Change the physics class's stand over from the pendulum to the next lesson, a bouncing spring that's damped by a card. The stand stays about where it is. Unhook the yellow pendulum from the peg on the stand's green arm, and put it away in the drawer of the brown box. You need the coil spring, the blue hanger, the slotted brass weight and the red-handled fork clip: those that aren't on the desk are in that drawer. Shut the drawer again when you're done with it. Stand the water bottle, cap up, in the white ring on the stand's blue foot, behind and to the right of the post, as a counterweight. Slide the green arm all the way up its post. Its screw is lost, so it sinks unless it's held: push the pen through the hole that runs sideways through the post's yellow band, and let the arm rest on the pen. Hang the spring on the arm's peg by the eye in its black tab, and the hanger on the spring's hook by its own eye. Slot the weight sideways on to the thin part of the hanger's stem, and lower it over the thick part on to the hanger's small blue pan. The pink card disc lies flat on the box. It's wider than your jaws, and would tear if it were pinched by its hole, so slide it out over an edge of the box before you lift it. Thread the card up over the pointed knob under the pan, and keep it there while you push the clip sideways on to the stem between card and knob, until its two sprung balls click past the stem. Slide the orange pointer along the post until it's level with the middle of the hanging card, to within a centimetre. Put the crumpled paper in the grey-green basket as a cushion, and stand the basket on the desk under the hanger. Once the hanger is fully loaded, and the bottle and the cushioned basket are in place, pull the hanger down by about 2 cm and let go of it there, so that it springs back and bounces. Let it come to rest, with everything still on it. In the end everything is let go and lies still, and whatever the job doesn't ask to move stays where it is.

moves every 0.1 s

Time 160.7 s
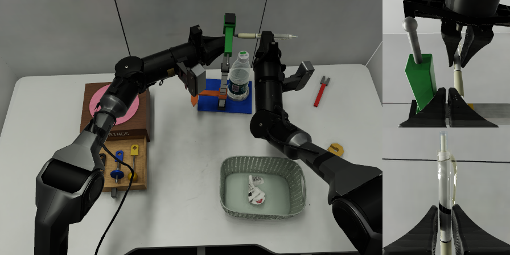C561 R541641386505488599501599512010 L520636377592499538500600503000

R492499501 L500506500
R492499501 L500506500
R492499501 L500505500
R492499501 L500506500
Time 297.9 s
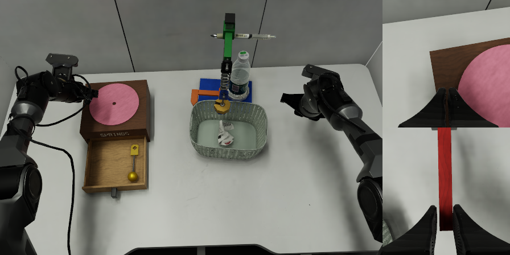C561 R572689362515593534592499462012 L419689382508585553599500486000

R480494477
R479495477499497500490
R477496474498497499490
R472496470498496499490
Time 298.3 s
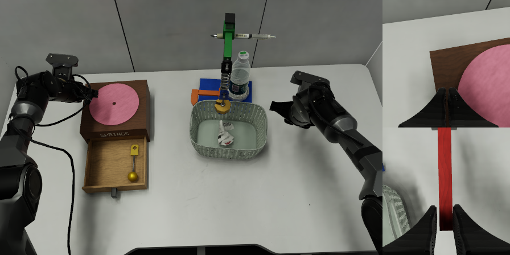C561 R563685355513592536594500466012 L419689382508585553599500486000

R479498476498497499490
R479499475498497499490
R477500472497497498490
R472500468497496498490
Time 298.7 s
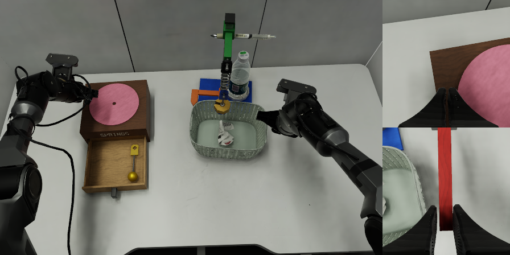C561 R553683348510592537596501471012 L419689382508585553599500486000

R480501475497497498490
R480502475497497498490
R478502473497496498490
R473503470498496497490
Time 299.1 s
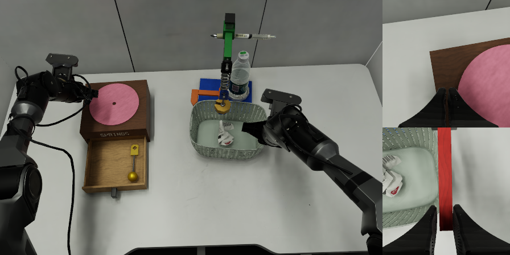C561 R544681340508592538597502477012 L419689382508585553599500486000

R480503476498497497490
R480505477498497497490
R478505475497496497490
R473506472498495497490
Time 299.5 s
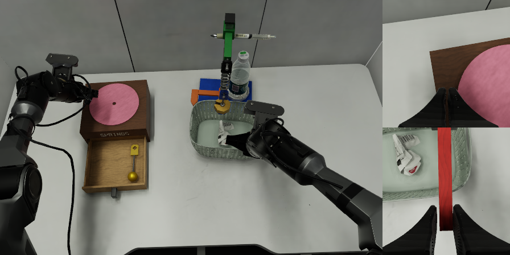C561 R534681333505592539598502483012 L419689382508585553599500486000

R481506477498496497490
R481506478498497497490
R478507477498496497490
R473508474498495497490
